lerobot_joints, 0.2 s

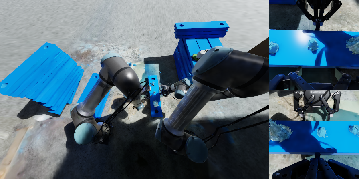R joints 67 -49 129 -155 -64 58, 445 -220 39, -5 49 -87, 99 11 0, 0. L joints 42 -35 120 -201 -107 -148, 429 -87 22, 5 -49 -87, -99 -11 0, 88. Camera 73 -3 940, 41 9 -91, 11 -99 -5
{"right_j1.pos": 67.3, "right_j2.pos": -48.9, "right_j3.pos": 129.1, "right_j4.pos": -154.7, "right_j5.pos": -64.2, "right_j6.pos": 57.7, "right_grip.pos": 0, "left_j1.pos": 42.0, "left_j2.pos": -34.7, "left_j3.pos": 120.2, "left_j4.pos": -200.6, "left_j5.pos": -107.0, "left_j6.pos": -148.0, "left_grip.pos": 100}

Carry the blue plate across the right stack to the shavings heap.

{"right_j1.pos": 68.8, "right_j2.pos": -50.6, "right_j3.pos": 129.2, "right_j4.pos": -153.4, "right_j5.pos": -63.3, "right_j6.pos": 59.1, "right_grip.pos": 0, "left_j1.pos": 43.2, "left_j2.pos": -36.9, "left_j3.pos": 121.1, "left_j4.pos": -199.9, "left_j5.pos": -107.9, "left_j6.pos": -146.8, "left_grip.pos": 100}
